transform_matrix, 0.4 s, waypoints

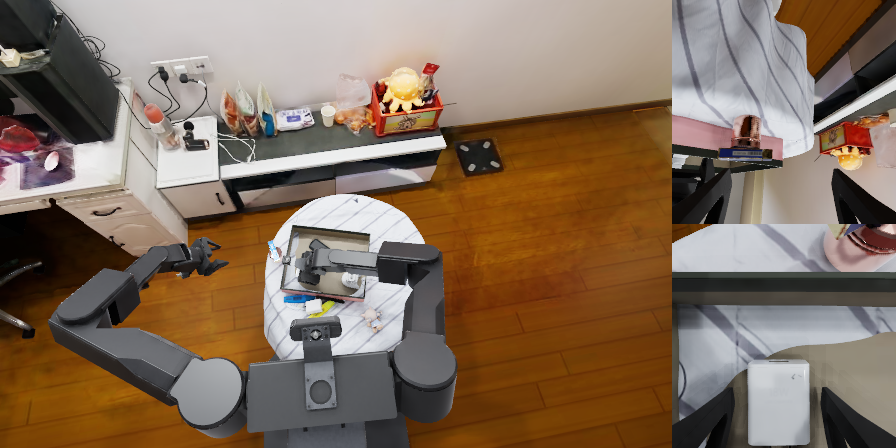R 383 60 30, 9 42 -90, 98 -20 1, 55. L 440 326 114, 29 -57 -77, 89 45 0, 64. Camera -14 -35 1238, 43 -3 -90, -8 -100 -1
right matrix: 0.178 0.980 0.091 0.383 0.886 -0.200 0.418 0.060 0.427 0.006 -0.904 0.030; gripper: 0.055
left matrix: -0.341 0.895 0.288 0.440 0.687 0.446 -0.573 0.326 -0.642 0.002 -0.767 0.114; gripper: 0.064

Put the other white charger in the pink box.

right matrix: 0.089 0.995 0.047 0.366 0.906 -0.100 0.411 0.042 0.414 0.006 -0.910 0.090; gripper: 0.056
left matrix: -0.344 0.895 0.285 0.441 0.693 0.447 -0.566 0.325 -0.634 0.003 -0.774 0.115; gripper: 0.065
